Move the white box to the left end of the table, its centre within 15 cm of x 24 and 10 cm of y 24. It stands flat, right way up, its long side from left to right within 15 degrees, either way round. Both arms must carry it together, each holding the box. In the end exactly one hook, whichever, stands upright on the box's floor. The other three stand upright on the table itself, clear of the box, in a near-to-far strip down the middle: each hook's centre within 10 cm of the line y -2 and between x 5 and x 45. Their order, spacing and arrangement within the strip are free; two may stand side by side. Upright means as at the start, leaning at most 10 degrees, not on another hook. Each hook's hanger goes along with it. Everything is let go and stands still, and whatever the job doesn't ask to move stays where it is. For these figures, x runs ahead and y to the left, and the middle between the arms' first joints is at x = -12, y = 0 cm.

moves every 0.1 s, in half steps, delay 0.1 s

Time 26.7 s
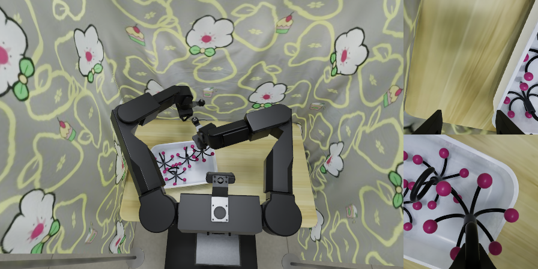C562 R502749372487598517586502551007e576683369 L475755413486599493530497405044e432676366

R554502552503506498494
R556502558503506498494e556500488
R571500569503510498494e565500483
R554504554500510500494
R553506553502510499494
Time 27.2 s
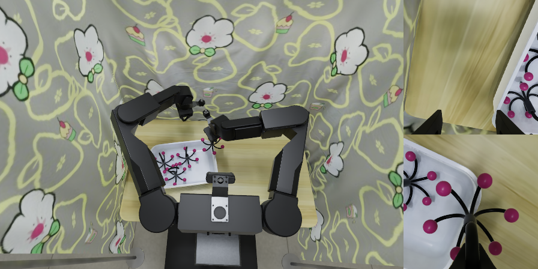C562 R515749382489598517586502550007e590681366 L475755413486599493530497405044e432676366

R556500560504506499494
R573500570504510499494
R562500558503512498494
R555508556503510498494
R555514559
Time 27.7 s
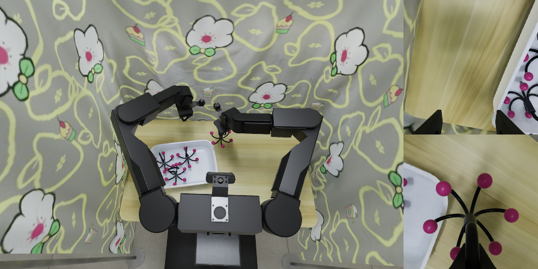C562 R526750391488598517587502549007e600681362 L475755413486599493530497405044e432676366

R571518567502510499494
R572536568500512497494
R559554561500510497494
R552568551499508498494
R549576541498508497494
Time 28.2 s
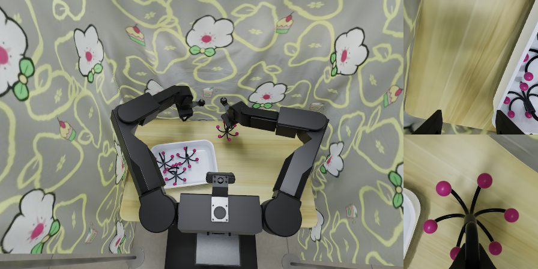C562 R535755403488598518587501550007e605683360 L475755413486599493530497405044e432676366

R544572537500510497494
R535568529500508497494
R530558520498506497494
R526548518499506496494
R521542517500506497494
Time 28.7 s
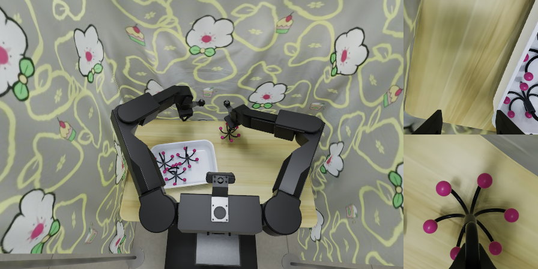C562 R540768408488598518588502548007e605691362 L475755413486599493530497405044e432676366

R518540511
R516536508
R516530508
R514528509
R513528507
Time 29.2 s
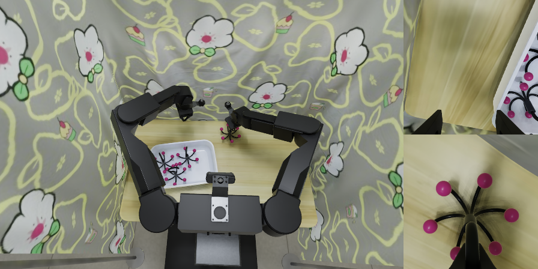C562 R541773409488598518588502547007e605694362 L475755413486599493530497405044e432676366

R512530506
R510530507
R509524506
R511520504499502496538
R512520503499502496538
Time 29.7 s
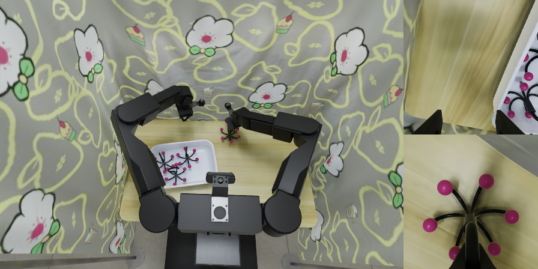C562 R541775410488598518588502547011e605696362 L475755413486599493530497405044e432676366

R511518504500502497530
R511518504500502497509
R511518504
R510514503
R505506504
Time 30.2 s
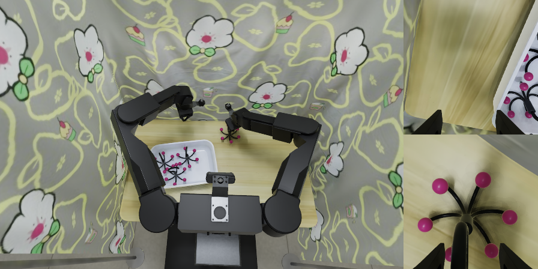C562 R542777410489598518589501546044e605697363 L475755413486599493530497405044e432676366

hold
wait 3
R500490497
R502476496
R500446487
R497418480
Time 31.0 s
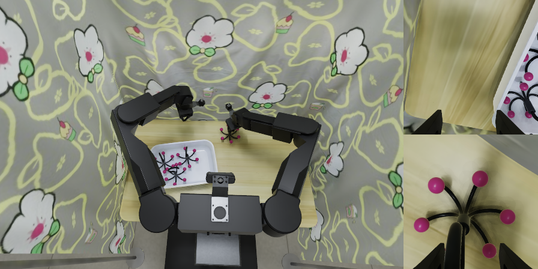C562 R543777410490598518589500546044e605696362 L475755413486599493530497405044e432676366

R476412463505494504538
R459422446505492506538
R441452432502488506524
R436470433505486506505
R432478434505486506500
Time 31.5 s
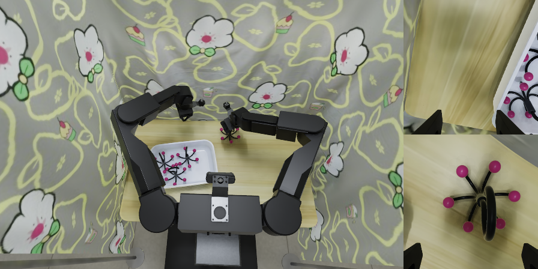C562 R538763402490597522588499547081e606688361 L475755413486599493530497405044e432676366

R448482449501488504500
R450486450501490504500
R448486449501494504500
R431484432502486506500
R446490446501488504500
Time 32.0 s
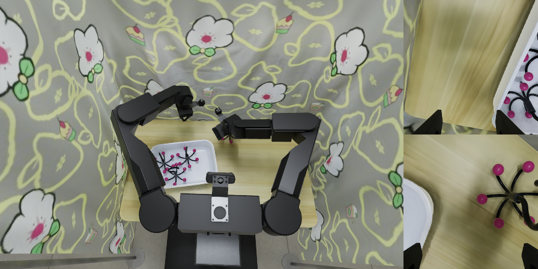C562 R526760392486596525586499551081e600688364 L475755413486599493530497405044e432676366

R450496448498488504500
R445496451501492504500
R428494439501488504500
R446496448498488504500
R450496458499490506500
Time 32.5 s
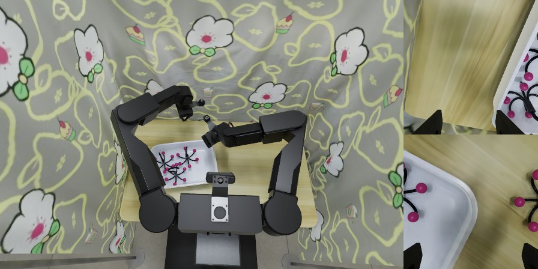C562 R512759382483595527582499557081e589691368 L475755413486599493530497405044e432676366

R448496462501494504500
R426498449501488504500
R442496454500488503500
R451498462500492503500
R447498467501494504500
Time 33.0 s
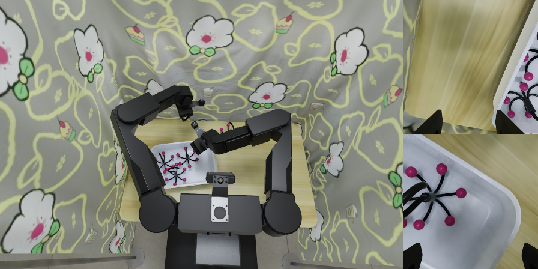C562 R499759376479593529579499561081e576694371 L475755413486599493530497405044e432676366

R427502457501490504500
R429514466502492503500
R439524483502496503500
R468518497
R486528508
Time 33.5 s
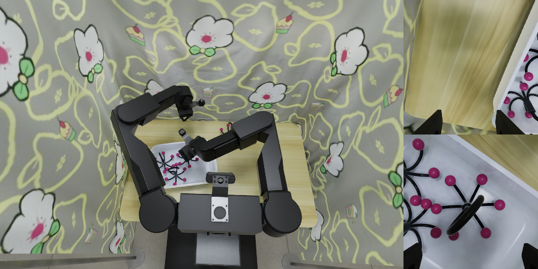C562 R484762368474592529575501566081e563698372 L475755413486599493530497405044e432676366

R492534516
R494542515
R495524506
R496516505
R496514508
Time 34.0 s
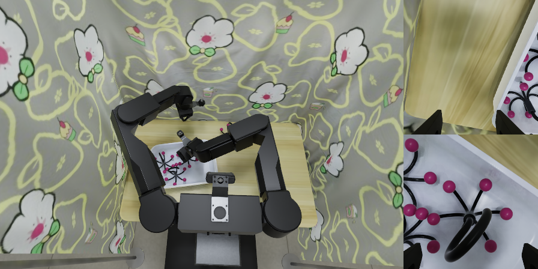C562 R481769370475592529576500565081e560703372 L475755413486599493530497405044e432676366

R498520507
R496516505
R496514505
R496510505
R498512504
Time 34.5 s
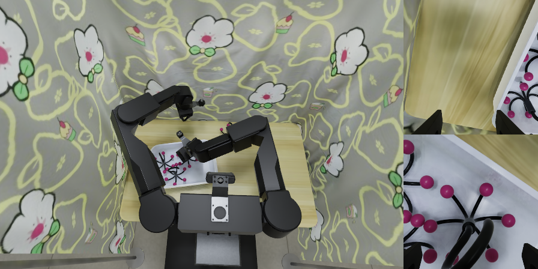C562 R480773371475592529576500565081e559706372 L475755413486599493530497405044e432676366

R498512507
R498510504
R500504503e504512499
Re506510501
R502502496
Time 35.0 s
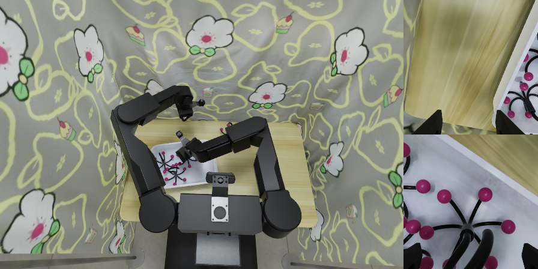C562 R480776372475592530576500565081e558708372 L475755413486599493530497405044e432676366

hold
hold
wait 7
R501500502500500500460
R501500502500500500460
R501500502500500500460
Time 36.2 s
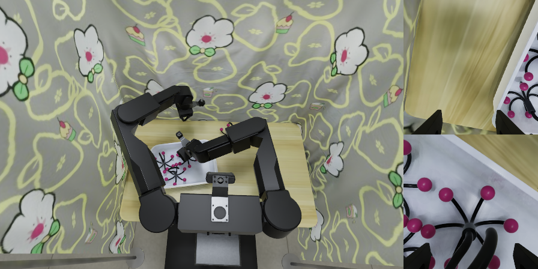C562 R480775372475592530576500565057e558708372 L475755413486599493530497405044e432676366

R501500502500500500460
R501500502500500500470
R501500502500500500487
R501500502500500500494
R500500500500500500494
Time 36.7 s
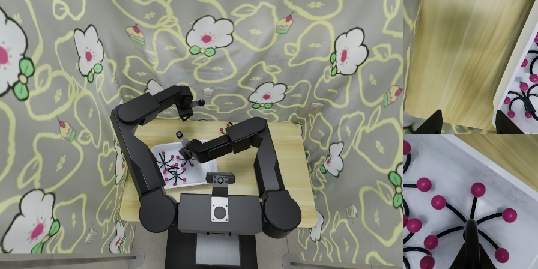C562 R480775372475592529576500565007e559708372 L475755413486599493530497405044e432676366

R500500500500500500494
R500488500
R500476500
R500438503
R500410497
R498392497504496502494
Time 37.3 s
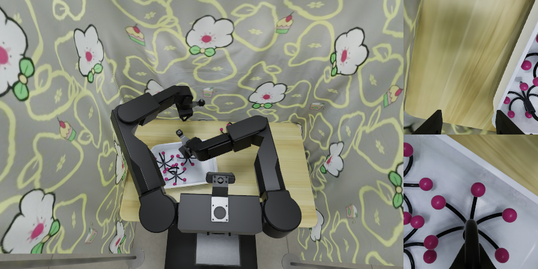C562 R480769373476593529577500564006e559704372 L475755413486599493530497405044e432676366

R498394494
R499422496
R498446497
R500480493
R499490496
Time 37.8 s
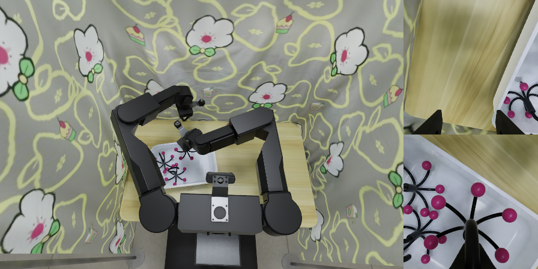C562 R480751373475592530576500565006e561690371 L475755413486599493530497405044e432676366

R501496494
R499496496
R499496496
R499496496
R501496494
R499498496
hold
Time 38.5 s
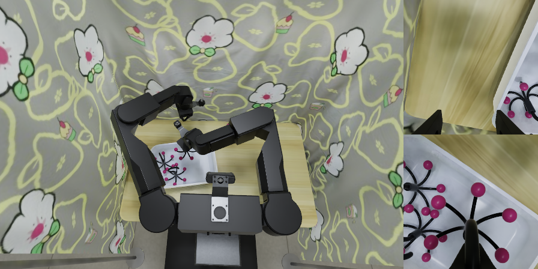C562 R480750372475592530576500565006e561689371 L475755413486599493530497405044e432676366

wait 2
R510500500500502500494
R523500500
R548500501498506501494
R571500504500510500494
R556502500500506500494
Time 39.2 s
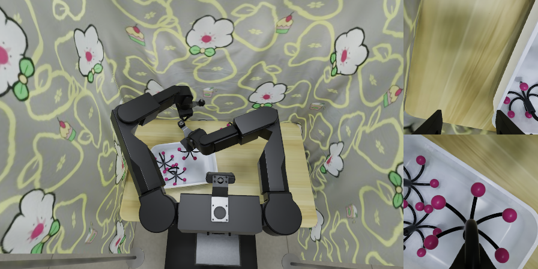C562 R486749372476592530578500563006e566689371 L475755413486599493530497405044e432676366

R554504494498504501494
R562504495498506501494
R579504498498510501494
R550506500500506500494
R544506492497504500494
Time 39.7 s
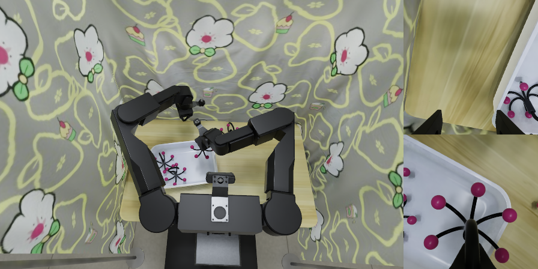C562 R502749374478592533582500557006e581689370 L475755413486599493530497405044e432676366

R555508493497506500494
R579508498498510501494
R553506500498506501494
R545508493497504500494
R555510493499506498494
